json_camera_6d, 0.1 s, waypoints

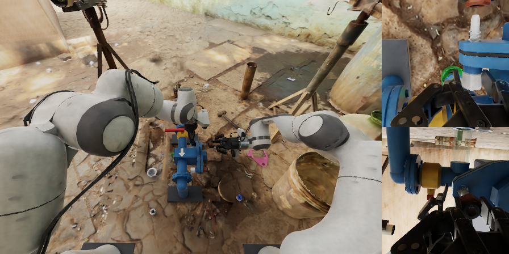R 123 106 891, -100 4 -1, 4 81 -59, 30. L 13 89 882, 11 77 63, 2 63 -77, 36. Camera 919, -1 -64 -76
{"right": {"position": [0.123, 0.106, 0.891], "rotation": [0.013, 0.589, 0.808, 0.043, 0.807, -0.589], "gripper": 0.030}, "left": {"position": [0.013, 0.089, 0.882], "rotation": [0.994, -0.097, -0.055, 0.019, 0.634, -0.773], "gripper": 0.036}}

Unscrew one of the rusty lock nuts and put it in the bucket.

{"right": {"position": [0.134, 0.093, 0.868], "rotation": [0.040, 0.695, 0.718, -0.005, 0.719, -0.695], "gripper": 0.000}, "left": {"position": [-0.004, 0.052, 0.835], "rotation": [0.995, -0.094, -0.046, 0.024, 0.628, -0.778], "gripper": 0.036}}
